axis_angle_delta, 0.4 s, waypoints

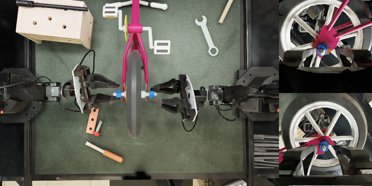R -4 -42 182, 0 100 0, -76 0 65, 37. L 4 70 183, 0 -100 0, 79 0 61, 37. Camera -4 5 704, 1 -1 -100, -1 -100 1

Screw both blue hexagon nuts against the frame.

right position: 0.1 -0.1 -0.3; rotation: -0.02 -1.00 -0.01 33.0; gripper: 1.2
left position: -0.4 0.0 -0.4; rotation: 0.00 1.00 -0.02 33.3; gripper: 1.2
